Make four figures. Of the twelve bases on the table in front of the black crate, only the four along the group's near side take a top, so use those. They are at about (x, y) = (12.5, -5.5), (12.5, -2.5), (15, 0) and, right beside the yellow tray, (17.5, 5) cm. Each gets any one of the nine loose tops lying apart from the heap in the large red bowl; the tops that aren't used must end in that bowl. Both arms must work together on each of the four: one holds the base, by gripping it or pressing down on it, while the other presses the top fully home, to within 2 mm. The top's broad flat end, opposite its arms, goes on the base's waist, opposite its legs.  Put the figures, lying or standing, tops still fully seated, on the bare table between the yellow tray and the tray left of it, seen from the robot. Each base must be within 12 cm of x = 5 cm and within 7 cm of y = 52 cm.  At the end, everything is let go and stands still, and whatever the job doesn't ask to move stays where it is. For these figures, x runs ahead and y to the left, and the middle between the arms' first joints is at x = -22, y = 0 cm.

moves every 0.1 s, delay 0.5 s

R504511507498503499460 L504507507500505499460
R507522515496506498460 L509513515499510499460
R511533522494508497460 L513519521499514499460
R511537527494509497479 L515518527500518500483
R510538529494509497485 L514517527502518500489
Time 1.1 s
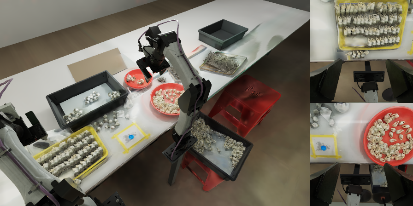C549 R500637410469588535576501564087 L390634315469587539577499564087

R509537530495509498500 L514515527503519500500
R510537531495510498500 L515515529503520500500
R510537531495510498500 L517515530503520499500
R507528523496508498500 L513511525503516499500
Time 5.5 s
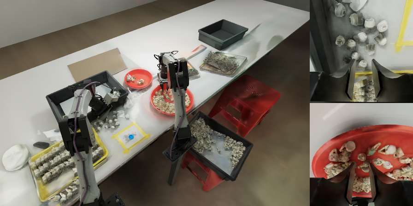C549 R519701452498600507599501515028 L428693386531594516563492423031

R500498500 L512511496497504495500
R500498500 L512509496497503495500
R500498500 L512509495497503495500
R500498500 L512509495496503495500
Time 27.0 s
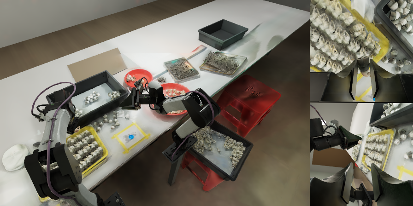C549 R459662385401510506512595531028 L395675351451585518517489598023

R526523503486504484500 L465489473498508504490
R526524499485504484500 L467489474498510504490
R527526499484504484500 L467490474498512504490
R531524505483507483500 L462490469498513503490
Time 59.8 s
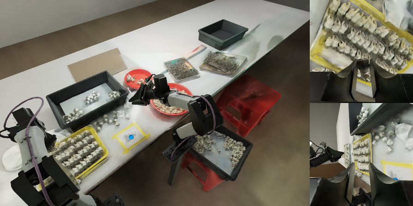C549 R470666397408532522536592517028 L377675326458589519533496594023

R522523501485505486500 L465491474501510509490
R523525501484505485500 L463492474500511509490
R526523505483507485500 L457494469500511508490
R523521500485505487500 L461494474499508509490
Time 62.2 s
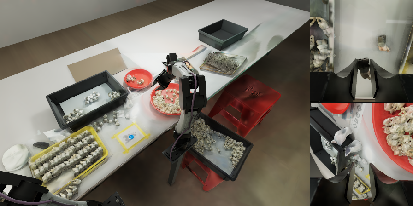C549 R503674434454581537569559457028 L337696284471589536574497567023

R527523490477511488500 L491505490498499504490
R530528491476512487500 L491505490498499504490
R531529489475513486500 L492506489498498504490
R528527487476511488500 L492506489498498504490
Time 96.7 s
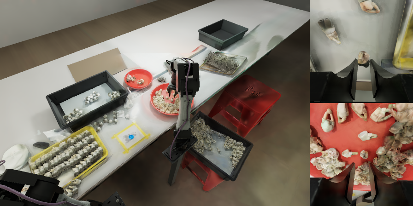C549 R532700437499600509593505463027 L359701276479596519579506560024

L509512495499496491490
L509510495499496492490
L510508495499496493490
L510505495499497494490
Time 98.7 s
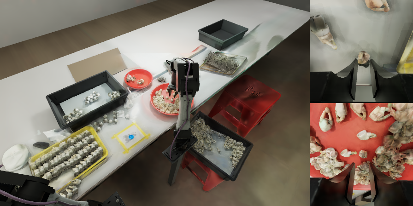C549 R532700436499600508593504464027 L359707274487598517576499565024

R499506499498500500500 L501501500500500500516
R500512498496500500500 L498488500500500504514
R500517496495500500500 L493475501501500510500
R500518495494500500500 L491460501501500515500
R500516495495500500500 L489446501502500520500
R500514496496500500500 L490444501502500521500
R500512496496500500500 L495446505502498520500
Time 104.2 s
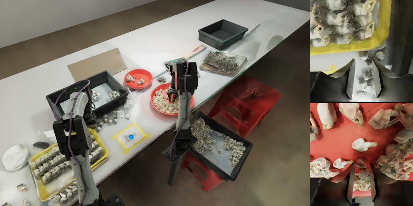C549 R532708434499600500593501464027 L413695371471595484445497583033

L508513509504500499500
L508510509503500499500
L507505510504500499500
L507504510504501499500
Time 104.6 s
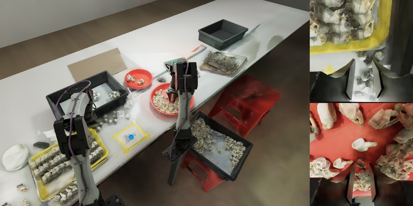C549 R532708434499600500593501464027 L413696372471595485444496582033

L507503510504501499500
L508503509504501499500
L507503507
L506503504
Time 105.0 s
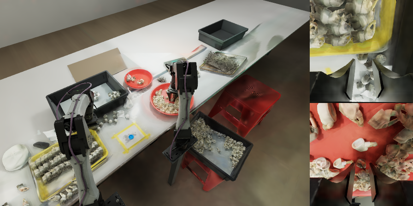C549 R532708434499600500593501464027 L413699372472595485443496582033

L503501502
hold
hold
hold
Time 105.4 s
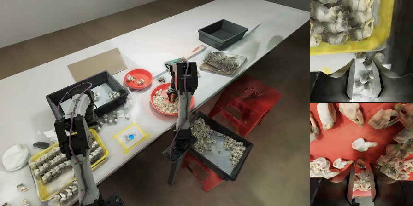C549 R532708434499600500593501464027 L414700374472595488444494582033

L499498499
L499498499
L499498500
L499498499
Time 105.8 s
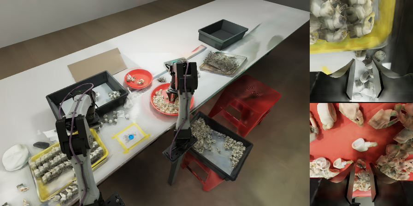C549 R532708434499600500593501464027 L415700374472595489444494582033

L499498500
L499498500
L499498500
L497501499499499500500
L495504498
L495509497497499500500
L497513497496500500500
L498515497495500500500
L498517496495500499500
L498517496495500499500
L498515496495500500500
L498513497496500500500
L498514497496500500500
L498513496496500500500
L498512497496500500500
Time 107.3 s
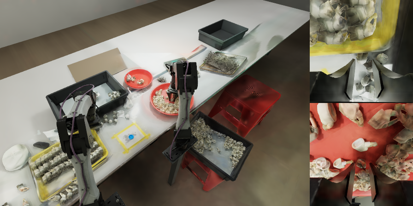C549 R532708434499600500593501464027 L415703374473595486444496582033

L498511497496500500500
L498510497497500500500
L498508498
L498506498
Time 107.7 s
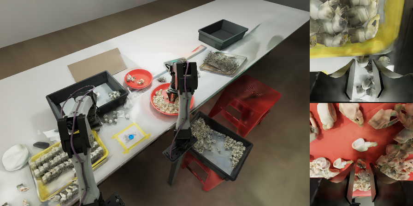C549 R532708434499600500593501464027 L415705373473595484444498582033

L497506498
L497506498
L498504498
L498502499
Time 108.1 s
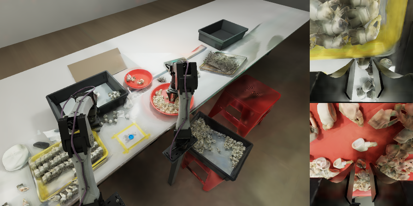C549 R532708434499600500593501464027 L415706373474595483444499583033

L497499500
L497499500
L498499500
L498499500
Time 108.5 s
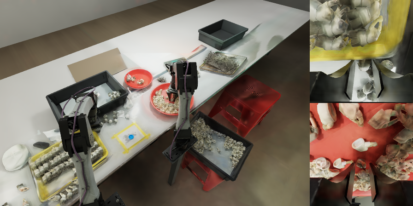C549 R532708434499600500593501464027 L415708373474595482444500583033

L498499500
L498499500
L498499500
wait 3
R500500500499500500473 L499499500500500500467
R500500500499500500473 L499499500500500500467
R500500500499500500484 L500499500500500500476
R500500500499500500484 L500500500499500500475
R500500500499500500484 L500500499499500500475
R500485504505500500490 L500487501503500501490
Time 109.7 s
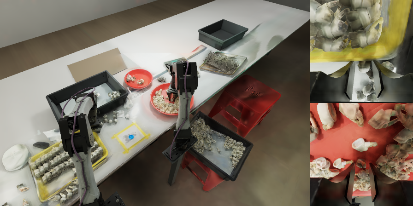C549 R532708434499600500593501464017 L415708373474595482443500582025

R499470508510500500490 L500474501506500501490
R498449510517500502490 L500454504511500502490
R496431511524499503490 L500435506516500504490
R486432501522496510490 L503420502516505508490
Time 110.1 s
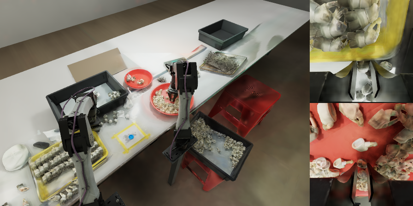C549 R532708434499600500593501464017 L414708374474595483443499582025

R476445488517492515490 L506416496513510512490
R468463476510489520490 L511429488506514514490
R464473470506486522490 L515442483500517516490
R462474471506486523490 L518455483498519517490
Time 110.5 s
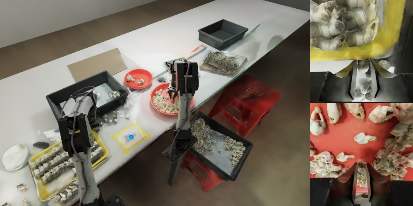C549 R532698436499599511593505464017 L414703375473595486443495582025

R461472473508485524490 L516461482499519518490
R469477481507488519490 L510468484500514514490
R467479481507488519490 L507474485502514514490
R464481479507488520490 L507479489503514515490
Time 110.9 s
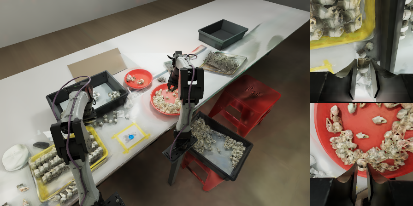C549 R524681430480595525593526474017 L415682374459591499454480587025

R468484481507489517490 L508483491504512512490
R465482480508489518490 L509481500507512511490
R462481481510488520490 L507481502509511511490
R465484483510489518490 L505483502508509509490
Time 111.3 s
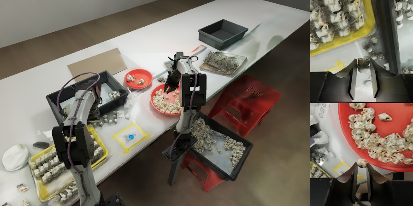C549 R517676424463589526589542483017 L418677369449586501468479592025

R463483485511489519490 L505482504508507507490
R461482486512490521490 L504482507509505504490
R463484487511491520490 L504484506508504503490
R461484485510491521490 L504485505508503502490
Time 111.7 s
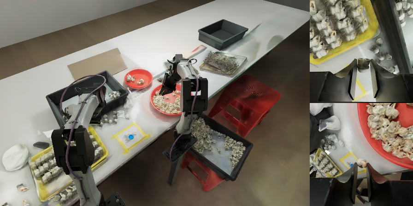C549 R507673413446581521582557492017 L420677364440580504481480596025

R459483485511492521490 L505484504508503502490
R460484485510492521490 L504485504507503502490
R458483484511492521490 L503490503505502501490
R457483486511492522490 L501497502
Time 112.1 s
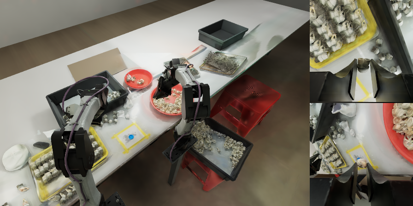C549 R498671405433572518573568503017 L420676365438578507484479596025

R458484485511492522490 L500503501
R458483485510493523490 L500504500
R457481485511493524490 L500503500
R456479484511493524490 L500503500
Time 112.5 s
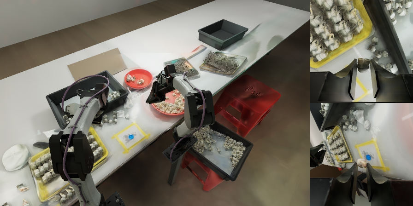C549 R487672397422561513562578511017 L421672365436576513487473595025

R455477485512493524490 L500502500
R454475485512493525490 L500502500
R454474486513494526490 L500502500
R466476496511497521490
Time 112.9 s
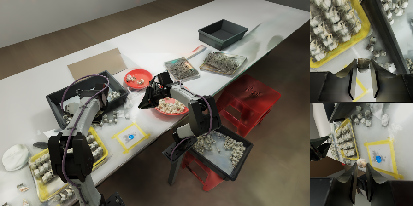C549 R478673389414550508551585516017 L421672365436576514487472595025

R466477497510498520490
R462477495511498521490
R456481487510496522490
R467481492509498520490
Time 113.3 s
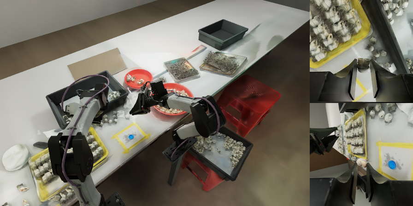C549 R465674378406534498533591524017 L421672365436576514487472595025

R466476497509500521490
R465472499510501521490
R463475496509500520490
R466473497508500519490
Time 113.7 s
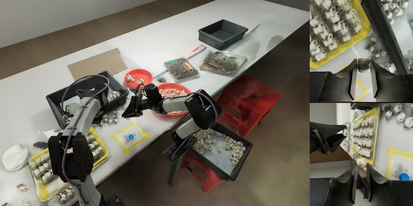C549 R456675374404526493523593528017 L421672365436576514487472595025

R473466504509501519490
R475464506509502519490
R478466506508502517490
R479472503506501515490
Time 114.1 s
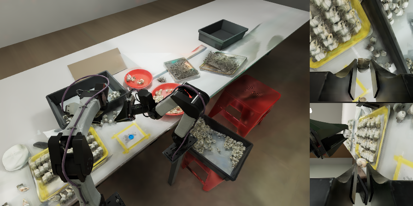C549 R446679369402519489515594530017 L421672365436576514487472595025

R481474503505501514490
R483474503505501514490
R483474503505501513490
R483474503505501513490
